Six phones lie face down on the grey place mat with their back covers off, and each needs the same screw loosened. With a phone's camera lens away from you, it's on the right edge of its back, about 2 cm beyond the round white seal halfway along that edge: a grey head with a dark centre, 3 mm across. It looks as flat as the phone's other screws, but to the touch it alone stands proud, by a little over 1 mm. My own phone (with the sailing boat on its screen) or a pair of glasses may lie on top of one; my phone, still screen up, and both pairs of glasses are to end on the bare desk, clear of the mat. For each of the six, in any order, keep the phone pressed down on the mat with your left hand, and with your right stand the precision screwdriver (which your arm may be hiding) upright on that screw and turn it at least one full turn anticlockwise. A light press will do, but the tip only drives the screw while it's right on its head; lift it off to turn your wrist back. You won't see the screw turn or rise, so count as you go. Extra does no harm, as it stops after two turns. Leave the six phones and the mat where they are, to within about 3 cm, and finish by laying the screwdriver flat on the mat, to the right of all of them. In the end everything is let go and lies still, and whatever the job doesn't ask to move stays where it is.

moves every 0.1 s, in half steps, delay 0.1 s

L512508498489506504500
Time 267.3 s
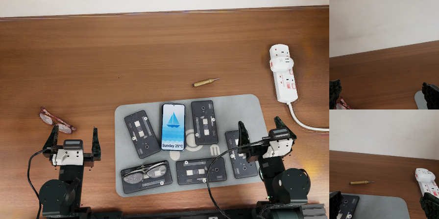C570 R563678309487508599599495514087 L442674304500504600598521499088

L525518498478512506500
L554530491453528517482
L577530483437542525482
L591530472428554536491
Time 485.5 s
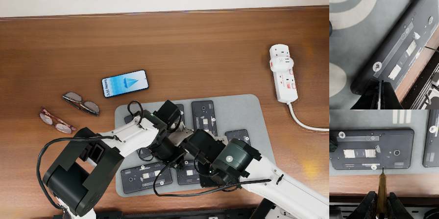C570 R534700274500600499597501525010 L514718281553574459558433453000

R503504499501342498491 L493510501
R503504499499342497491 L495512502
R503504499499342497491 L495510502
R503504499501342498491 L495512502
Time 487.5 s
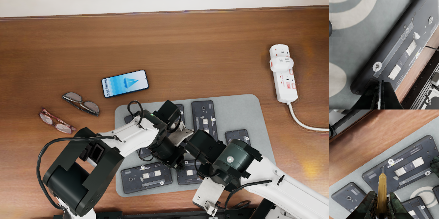C570 R534700274502600499412502548010 L514718281553574459558433453000

R502494501 L493498501
R502480501 L490480502
R502466501 L489462504
R500452504502506501491 L490446509506502502500
R493442512505514504491 L497428516511502496500
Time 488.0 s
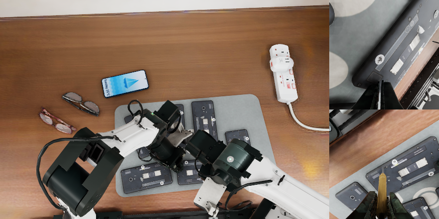C570 R535698273504600497412505548010 L511717279547576456562435455000

R496446520507546505491 L508426521513500490500
R500456524507576505491 L511434520512500488500
R509468530505614504491 L509452515508500491500
R515474535506640502491 L506462511508500491500
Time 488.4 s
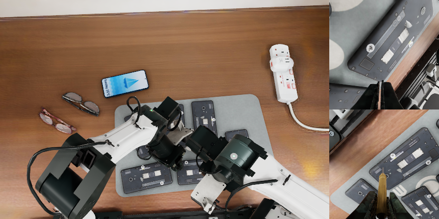C570 R536694275503600497429505570010 L511712280547577457561436453000

R518478534506658502491 L508464512508500491500
R518482534506666502491 L508464512508500491500
R521482533506670502491 L508466512507500490500
R521484533506672502491 L508464512507500490500
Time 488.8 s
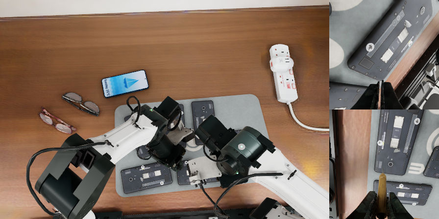C570 R540693279502600497498503600010 L511711280548577458561436453000

R522484534506674502491 L517468521506500492500
R523484532504674502491 L525476524501500492500
R524486530504674502491 L548484540497498492500
R524486530504674502491 L567490551492498492500
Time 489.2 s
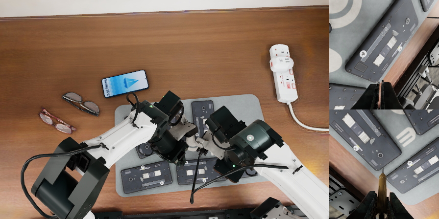C570 R545694281502600497573501568010 L515705285551577462558436449000

R525486528506674502491 L589502561486498492500
R525486528506674502491 L599506563483498493500
R525486528506674502491 L609512560482498492500
R525486528506674502491 L616516555480498491500
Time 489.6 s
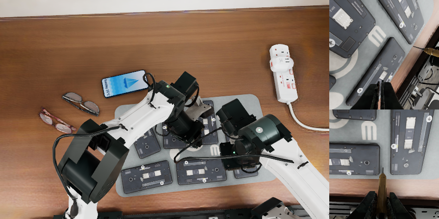C570 R549694284502600497600498491010 L531703300555574461554433450000

R526488526506674502491 L615528546478498490500
R526488526506674501491 L613540541477498492500
R524490526506662502491 L593554521478500495500
R523494523506650502491 L576564507480500496500
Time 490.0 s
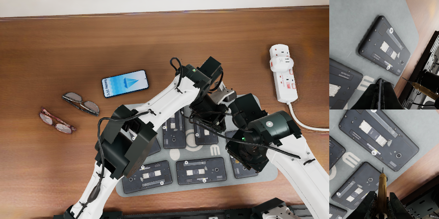C570 R554694286501600498560497420010 L549707310560568458550427453000

R517496521506614502491 L547566488481498498500
R511498514504582502491 L526568481484498502500
R508498508502550501491 L515560480487498501500
R505498504500530500491 L504560480486500503500
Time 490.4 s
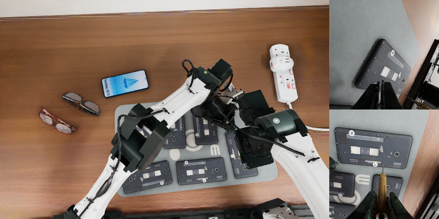C570 R555694288501600500519500402010 L555712311562566456548425455000

R505498504500518500491 L498558475484500506500
R505496504500512500491 L496558474484500506500
R505496504500508500491 L497550477486500507500
R505496504500506500491 L497544477486500507500
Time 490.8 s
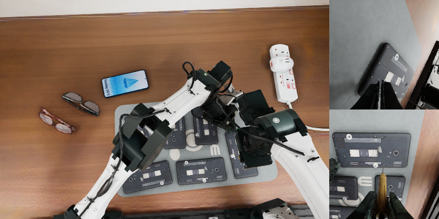C570 R555694288501600499513499401010 L555715311562565456548424455000

R501498503 L497542477486500507500
R499500502 L499540478487500505500
R494504499 L499540478487500505500
R490510498 L497540477487500505500
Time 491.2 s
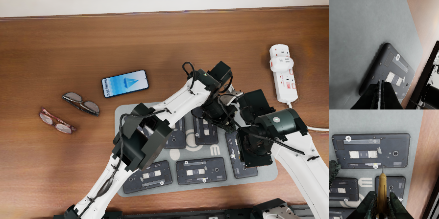C570 R555694288501600499511499401010 L555715310562565455548424456000

R487514494 L497536481489500506500
R485514494 L498522488492500503500
R487512494 L497518492
R490512493 L496518494
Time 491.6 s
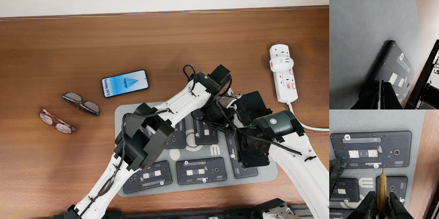C570 R554696288501600500510500400010 L555718308562563452548422460000

R493510495 L495518496
R495508496 L495518496
R494504498 L495518496
R495502496 L495516496
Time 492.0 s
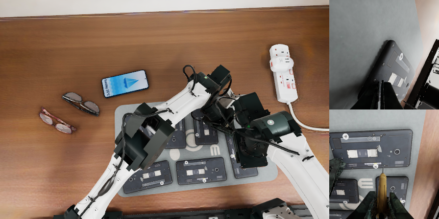C570 R554697288501600500509500400010 L555718308562562452548422460000

R495502496 L494516498501500507500
R495502496 L494516498501500507500
R497502497 L494516498501500507500
L496516498
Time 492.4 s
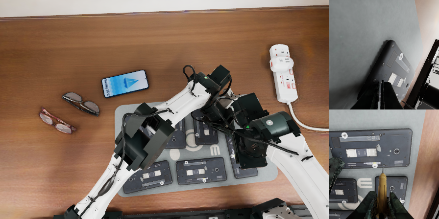C570 R553698288501600499510499401010 L555718308562562452548422460000

L496516498
L496516498
R506494502 L496514498
R514486504 L496514498
R521480507502502501491 L496516498
R526474511 L496514498
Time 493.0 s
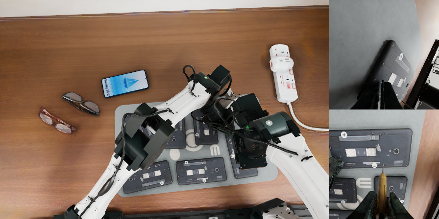C570 R554698287501600499510499401010 L555718308562562452548422460000

R519474512 L496514498
R509474515506498502491 L496514498
R503476514506498502491 L497516497
R503478512506500502491 L496516498
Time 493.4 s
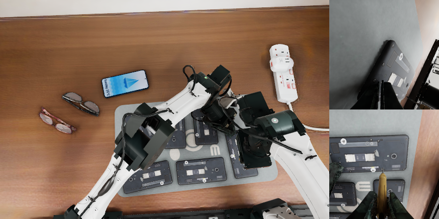C570 R556697287502600498510498401010 L555718308562562452548422460000

R503480512506502502491 L496516498
R503482512506502502491 L496514498
R499488508 L496514498
R497496503 L496514498
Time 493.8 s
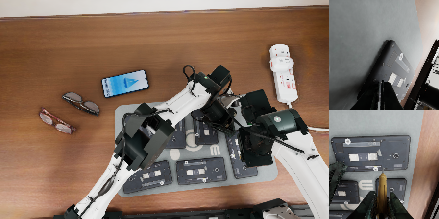C570 R556695289501600499510499400010 L555718308562562452548422461000

R492502499 L496514498
R488508497 L496514498
R486512496 L496516498
R484518491 L496514498
R489520491 L496514498
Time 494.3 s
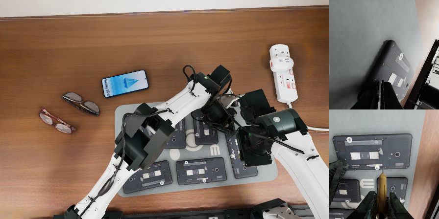C570 R555695289501600500510500401010 L555718308562562452548422461000

R492522488 L496514498
R494518489 L496516498
R496516489 L496516498
R496516489 L496516498
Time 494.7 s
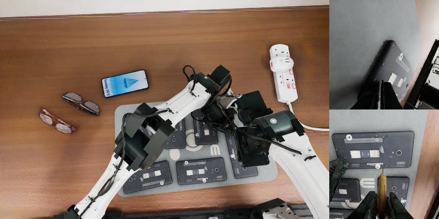C570 R554697289500600500510500400010 L555718308562562452548422461000

R498514490 L496514498
R498514488 L496514498
R498514490 L496514498
R497510492 L496514498
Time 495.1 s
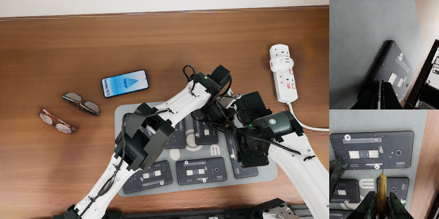C570 R554698288501600500510500400010 L555718308562562452548422461000

R498504495 L496514498
L496514498
L496516498
L496514498
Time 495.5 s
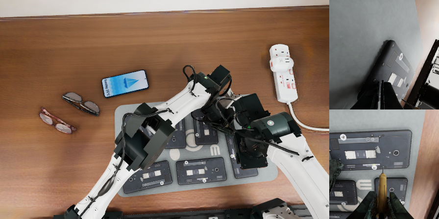C570 R554698288501600499509499400010 L555718308562562452548422461000

L496514498
L496514498
R498502499 L496514498
R498504499 L496516498
R498506499 L496514498
R498504499 L496514498
R498504499 L496514498
